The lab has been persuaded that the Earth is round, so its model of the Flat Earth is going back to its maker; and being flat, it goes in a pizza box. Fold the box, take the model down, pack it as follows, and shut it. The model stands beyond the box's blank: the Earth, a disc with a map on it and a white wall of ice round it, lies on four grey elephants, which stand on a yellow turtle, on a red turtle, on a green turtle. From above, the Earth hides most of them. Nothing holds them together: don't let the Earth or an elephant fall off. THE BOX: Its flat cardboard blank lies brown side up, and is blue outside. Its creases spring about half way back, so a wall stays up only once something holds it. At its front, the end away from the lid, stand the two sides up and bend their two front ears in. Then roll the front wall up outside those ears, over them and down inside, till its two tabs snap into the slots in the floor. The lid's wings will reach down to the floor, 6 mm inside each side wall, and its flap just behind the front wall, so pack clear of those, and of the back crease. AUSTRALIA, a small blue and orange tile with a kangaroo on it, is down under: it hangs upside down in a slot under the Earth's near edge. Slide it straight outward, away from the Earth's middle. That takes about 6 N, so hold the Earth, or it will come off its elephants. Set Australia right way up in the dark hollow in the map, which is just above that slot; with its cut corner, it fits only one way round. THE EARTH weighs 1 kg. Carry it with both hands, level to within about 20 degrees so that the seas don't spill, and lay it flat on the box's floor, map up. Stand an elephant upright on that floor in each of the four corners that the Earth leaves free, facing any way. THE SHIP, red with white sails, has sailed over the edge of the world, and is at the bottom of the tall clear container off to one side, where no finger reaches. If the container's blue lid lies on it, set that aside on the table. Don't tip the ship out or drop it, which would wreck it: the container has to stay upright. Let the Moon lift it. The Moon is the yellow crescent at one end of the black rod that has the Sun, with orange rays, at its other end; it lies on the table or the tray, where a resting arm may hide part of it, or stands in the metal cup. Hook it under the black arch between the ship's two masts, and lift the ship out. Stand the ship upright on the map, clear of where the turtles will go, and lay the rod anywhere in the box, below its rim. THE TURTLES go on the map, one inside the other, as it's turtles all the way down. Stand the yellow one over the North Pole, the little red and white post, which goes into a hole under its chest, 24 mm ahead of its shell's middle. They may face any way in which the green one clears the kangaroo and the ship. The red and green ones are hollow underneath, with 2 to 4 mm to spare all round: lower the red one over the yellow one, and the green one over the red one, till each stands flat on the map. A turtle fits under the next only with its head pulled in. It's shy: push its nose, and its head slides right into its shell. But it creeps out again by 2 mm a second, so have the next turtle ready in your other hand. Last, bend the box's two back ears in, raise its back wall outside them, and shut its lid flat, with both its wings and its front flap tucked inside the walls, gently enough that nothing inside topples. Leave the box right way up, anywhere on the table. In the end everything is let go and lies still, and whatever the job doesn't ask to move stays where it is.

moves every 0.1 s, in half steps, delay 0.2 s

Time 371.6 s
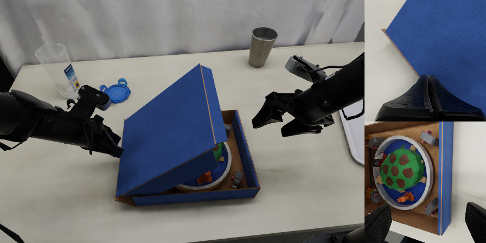C550 R547602325451586514587549505077 L460618328535586537579494439000

L481536486497520514500
L485532487495514510500
L487532489493512507500
L487532487491510507500
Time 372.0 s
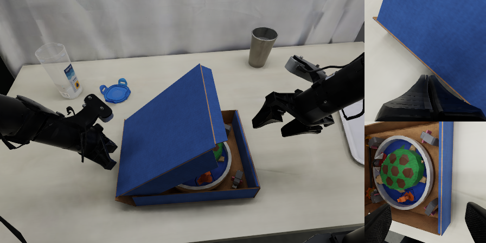C550 R547602325451586514587549505077 L457624327532589532569501428000

L487530489493510505500
L489526493493510505500
L489526493495510506500
L490524495495508506500
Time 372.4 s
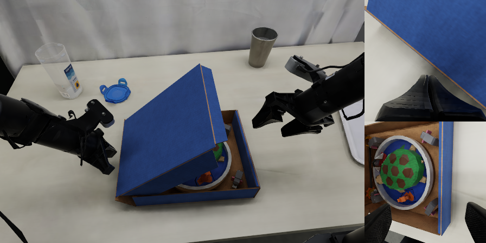C550 R547602325451586514587549505077 L456628325532591528564501424000

L490520497495506506500
L492514499
L494508499
L494506499
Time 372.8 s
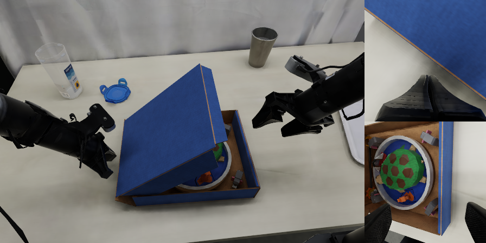C550 R547602325451586514587549505077 L456631325531592525562501422000

L494506499
L494506499
L496506500
L496504498
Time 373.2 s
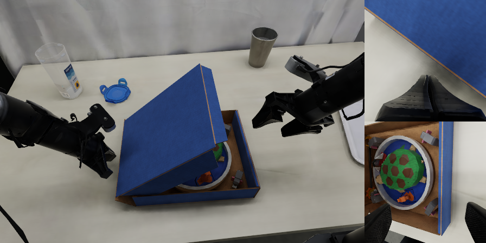C550 R547602325451586514587549505077 L455631325530592525562501421000

hold
hold
hold
hold
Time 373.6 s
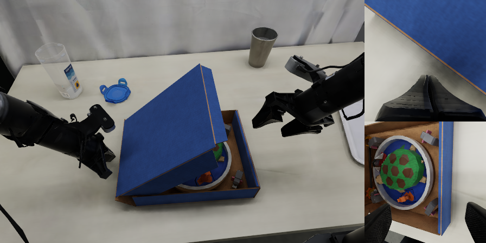C550 R547602325451586514587549505077 L455631325530592524562501422000

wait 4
L512498501
L522496500500502500500
L530494501
L532492503
L524490506
L519490508
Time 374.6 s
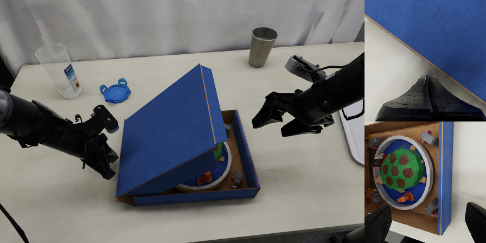C550 R547602325451586514587549505077 L457631324530593523561500421000

L517488508
L522486506
L524484506
L526484504
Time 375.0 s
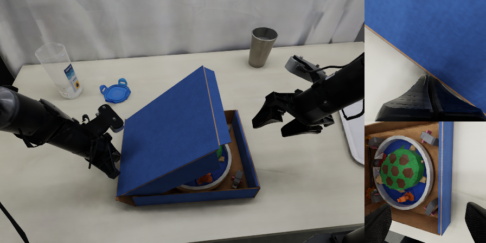C550 R547602325451586514587549505077 L459631325529593523562500422000

L524484504
L518486504
L514488503
L510490505
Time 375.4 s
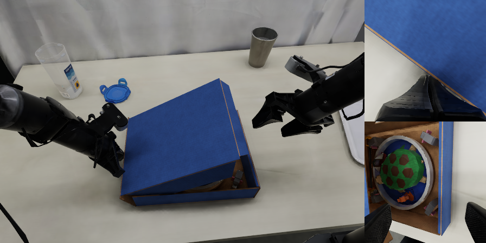C550 R547602325451586514587549505077 L462630325529593523562500422000

L510490505
L510490505
L510490505
L508492503
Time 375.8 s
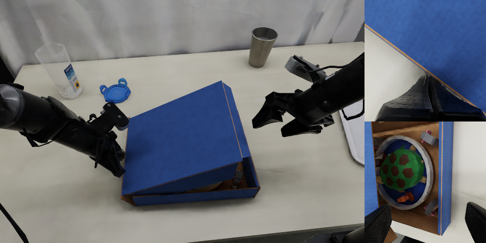C550 R547602325451586514587549505077 L462630325529593523562500422000

L504494502
hold
hold
hold
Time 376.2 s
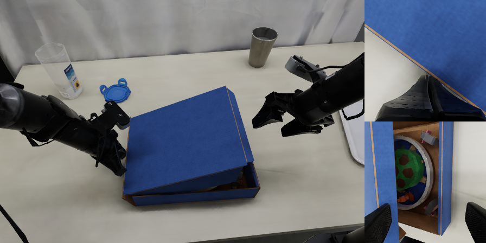C550 R547602325451586514587549505077 L463629325529592524562501421000

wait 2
R476504498502498500500
R452506496504498502500
R436512494
R436518498
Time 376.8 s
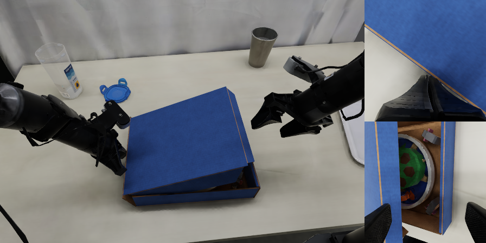C550 R545602324450586514587549507077 L463629325530592524561501421000

R434530498500506500506
R436540498496506500506
R462550501498506500500
R490554505498506500500
